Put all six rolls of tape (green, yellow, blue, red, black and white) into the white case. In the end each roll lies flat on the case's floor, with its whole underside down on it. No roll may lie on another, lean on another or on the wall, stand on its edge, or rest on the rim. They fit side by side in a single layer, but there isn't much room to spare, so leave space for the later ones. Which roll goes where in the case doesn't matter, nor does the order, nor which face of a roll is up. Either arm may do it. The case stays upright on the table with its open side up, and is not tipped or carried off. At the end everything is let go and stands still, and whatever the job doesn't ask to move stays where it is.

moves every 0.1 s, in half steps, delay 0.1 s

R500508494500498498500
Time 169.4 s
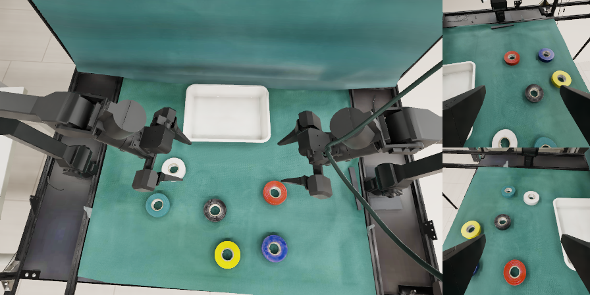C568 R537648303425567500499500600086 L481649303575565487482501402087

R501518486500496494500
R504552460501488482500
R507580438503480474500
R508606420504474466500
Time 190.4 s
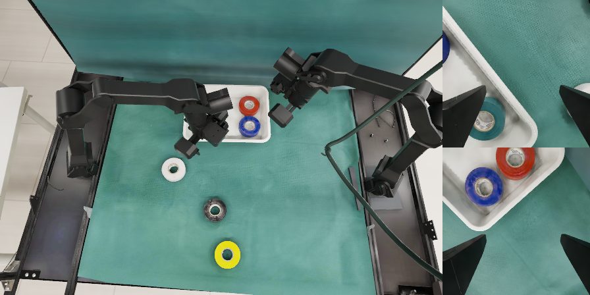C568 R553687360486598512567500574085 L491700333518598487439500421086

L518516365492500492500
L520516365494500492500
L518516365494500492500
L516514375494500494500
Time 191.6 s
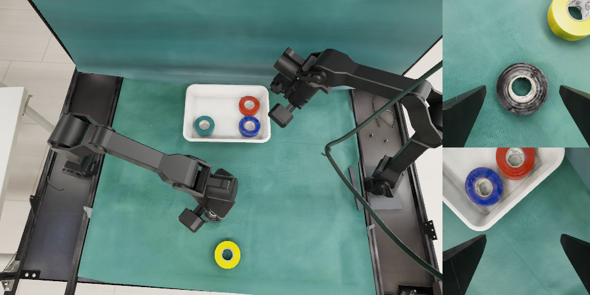C568 R553687360486598512567500574085 L498706286526594480439501421086

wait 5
L500520500
L502538500
L502542500
L502534500
L500518502498498500460
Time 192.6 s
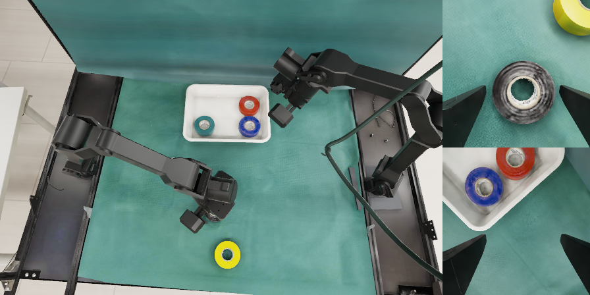C568 R553687360486598512567500574085 L498712286526594480439501421086

L500508500498500500460
L500502500500500500460
L500500500500500500460
L498488500500500500460
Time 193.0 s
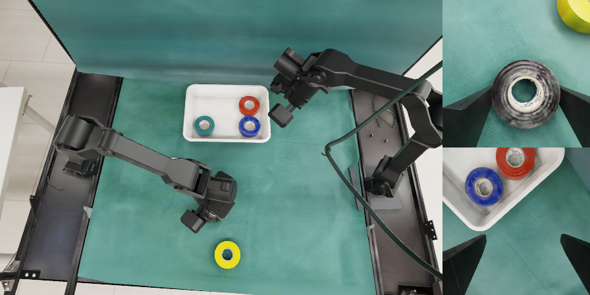C568 R553687360486598512567500574085 L498714286527594480439500420067

L500476500500500500460
L503456526
L508440548
L510444590500502498490
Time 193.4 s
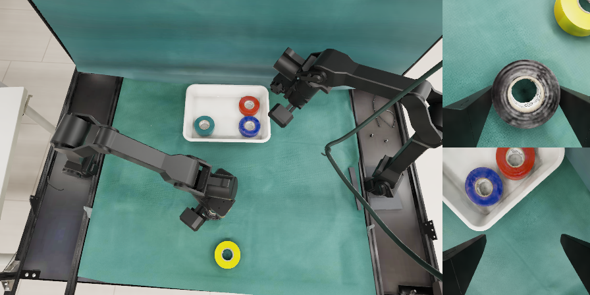C568 R553687360486598512567500574085 L498708289526594480440500420067

L513452615502504498490
L516472631
L518488633502504500490
L518498633
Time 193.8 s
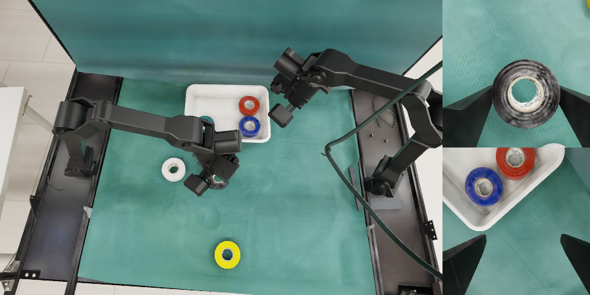C568 R553687360486598512567500574085 L501700312527594480438500421067

L518496635502504500490
L518496635
L518498635502504500490
L516498625
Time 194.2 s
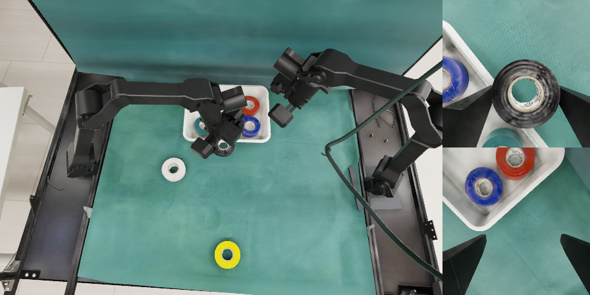C568 R553687360486598512567500574085 L505700338525594479437500423067

L513496615500504500490
L510496576
L506498540
L503500512
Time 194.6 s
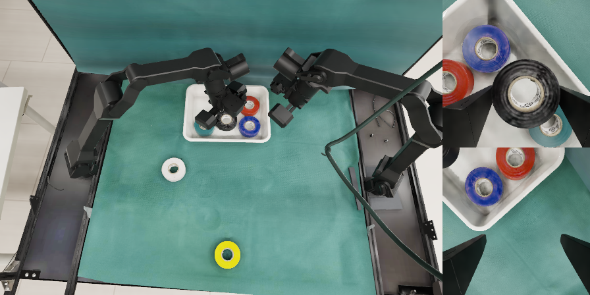C568 R553687360486598512567500574085 L507700358525594478435499424067

L502500506
hold
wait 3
L500520500
L502542502
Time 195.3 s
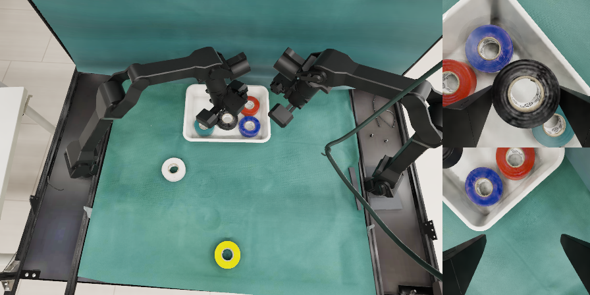C568 R553687360486598512567500574085 L508700358525594478435499424067

L502556502
L500556502
L500540500
L500526500
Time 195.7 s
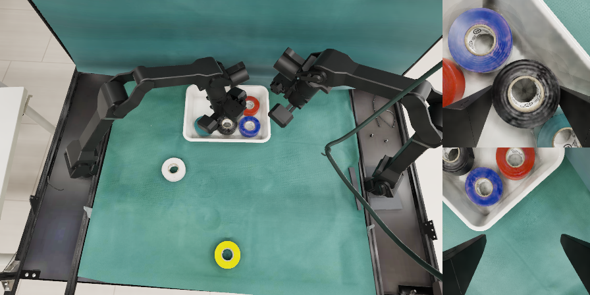C568 R553687360486598512567500574085 L508710359525594478435499424067

L500512502500500500521
L498504500500500500521
L500502500500500500520
hold
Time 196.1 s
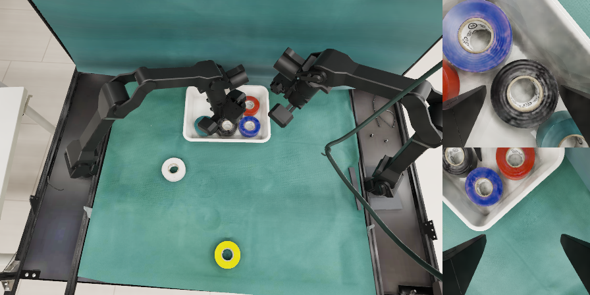C568 R553687360486598512567500574085 L508713359525594478435499424086

hold
hold
hold
L500476498
L498452498
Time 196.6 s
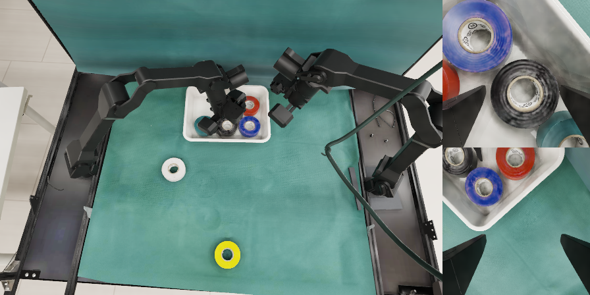C568 R553687360486598512567500574085 L508712359525594478435499424086

L499432476
L500426452500498498500
L500454408500494500500
L498484378500492500500
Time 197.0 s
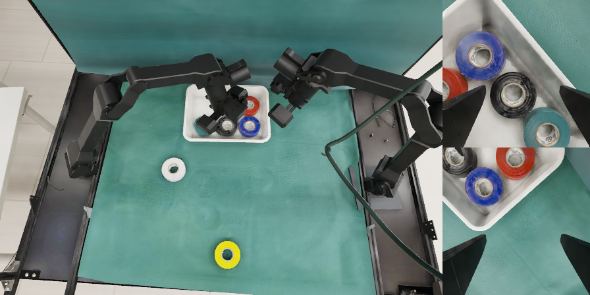C568 R553687360486598512567500574085 L508700352526594478435500424086

L497506362498492500500
L499508360498492500500
L499510360498492500500
L499510358500492500500
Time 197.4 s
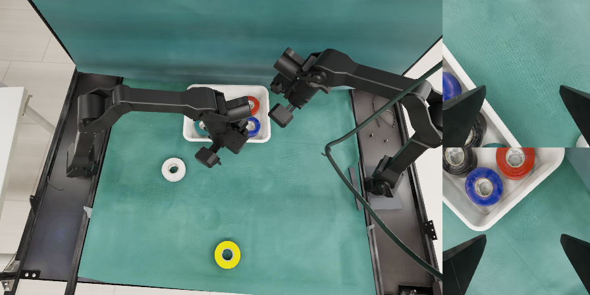C568 R553687360486598512567500574085 L508700325527594479440500420086

L499510360500492500500
L499510362500492500500
L497512360498492500500
L499510360498492500500
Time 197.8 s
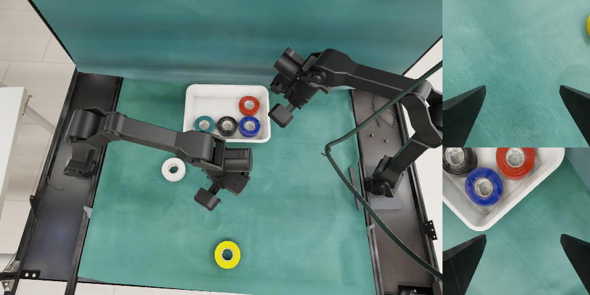C568 R553687360486598512567500574085 L507702296528594481444500417086

L499510360500492500500
L499508360500492500500
L500508370500492500500
L500508382498492500500
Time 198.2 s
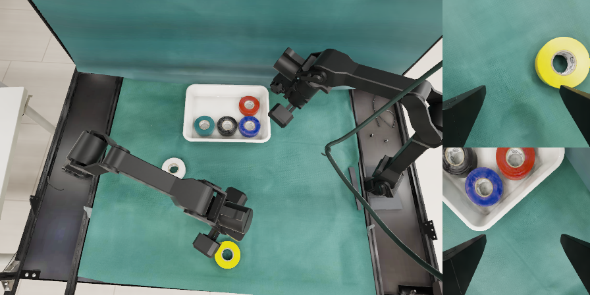C568 R553686360486598512567500574085 L507704268529594483448501415086

L500504420
L500502458
L501500486
hold
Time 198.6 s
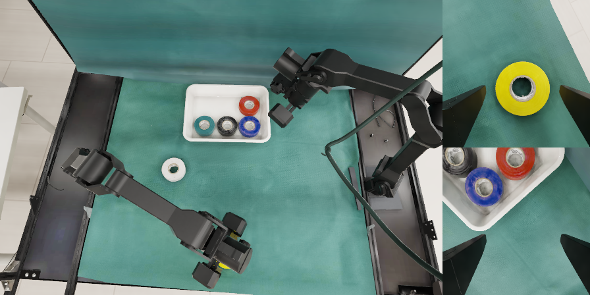C568 R553686360486598512567500574085 L507705254529594483450500413086

hold
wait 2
L500520502
L502538502
L500542500
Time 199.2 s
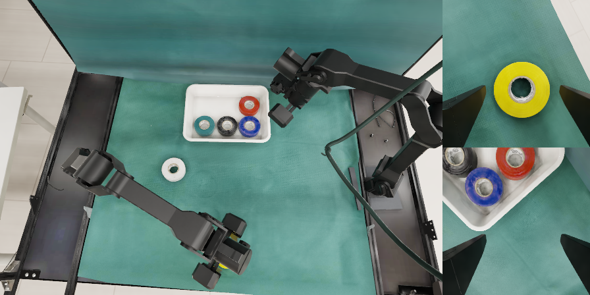C568 R553686360486598512567500574085 L507708254529594483450500413086

L500534498
L500520500500498500460
L500508500500500500460
L500502500500500500460
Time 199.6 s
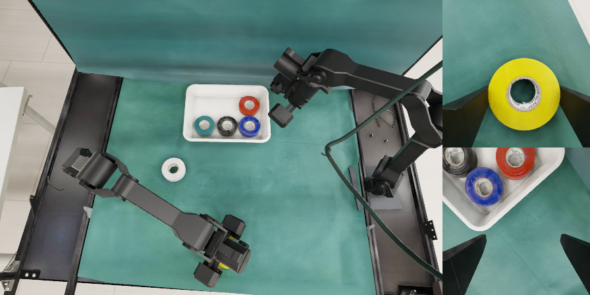C568 R553687360486598512567500574085 L507713254530594484451500413072

L500502500500500500460
R510500492 L498488500502500500460
R521500483 L498476500502500500460
R550502464 L499458524500494500490
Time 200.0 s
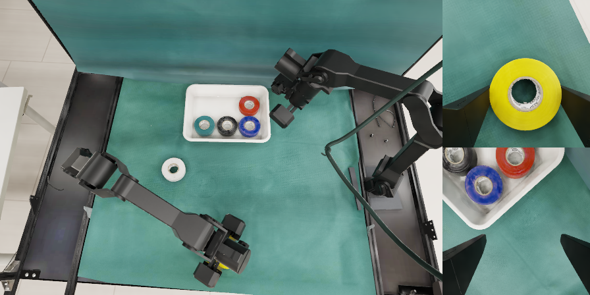C568 R555687359486598512567500574085 L507713254529594484451501413071

R573504444 L500444548498486500490
R562504455 L500446588500474500490
R539502472 L500456618500466500490
R516500489 L502474632500464500490
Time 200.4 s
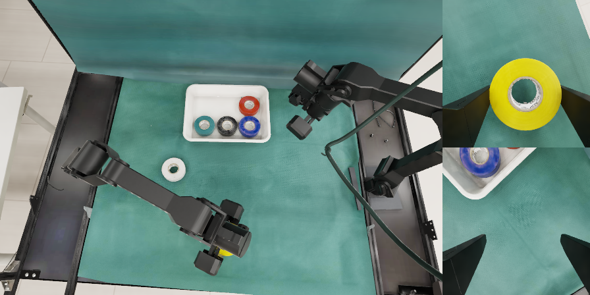C568 R566687350486598512567500575085 L507703266531594488462500408071

R506500496 L502490634500462500490
L500498632500462500490
L500498634500462498490
L502498634500462498490
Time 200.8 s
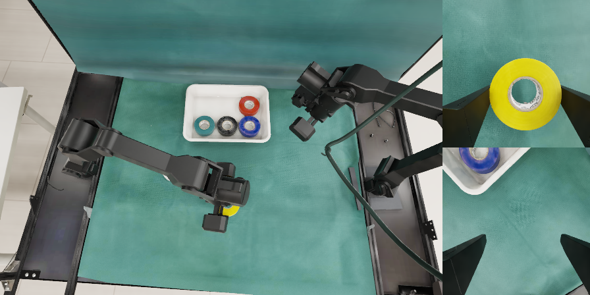C568 R567686349486598512567500575085 L507700293533594497488501401071

L502500634500462500490
L500500634500462500490
L500498634500462500490
L500498634500462500490
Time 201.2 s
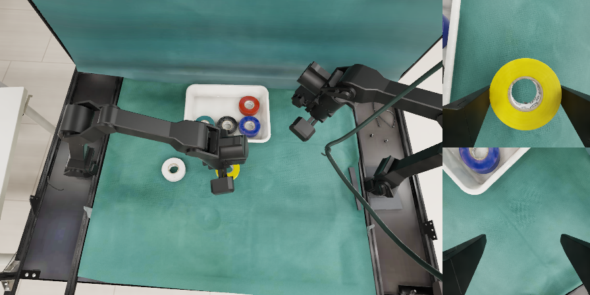C568 R567686349486598512567500575085 L508700319533594506514501401071

L502498634500462498490
L500498634500462498490
L500498634500462500490
L500496634500462500490
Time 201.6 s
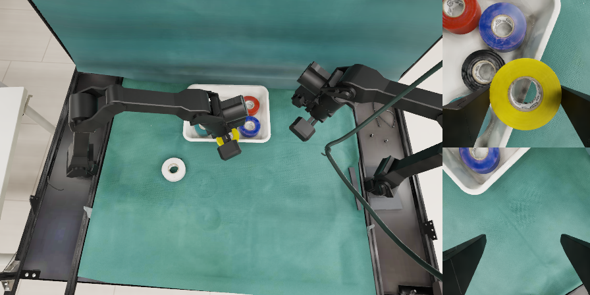C568 R567686349486598512567500575085 L508700346531594514540501408071

L500496634500462500490
L500496624500464498490
L499498614500466498490
L502498576500478498490
